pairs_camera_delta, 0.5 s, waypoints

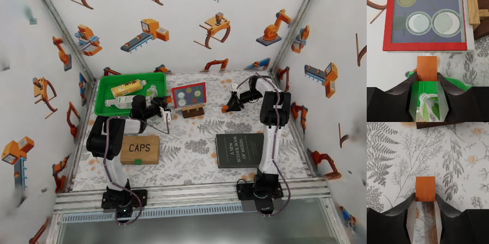R 249 -81 1123, -85 30 42, -5 -86 51, 25. L -90 -113 1055, 76 -42 49, 13 84 52, 25. Camera 950, -2 -52 -85

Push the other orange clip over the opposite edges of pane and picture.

R: position x=+0 y=+2 z=+3 rotation rx=-0.6 ry=+0.1 rz=-0.4 grip=-25 | L: position x=+0 y=+0 z=+0 rotation rx=+0.0 ry=+0.2 rz=+0.1 grip=-25
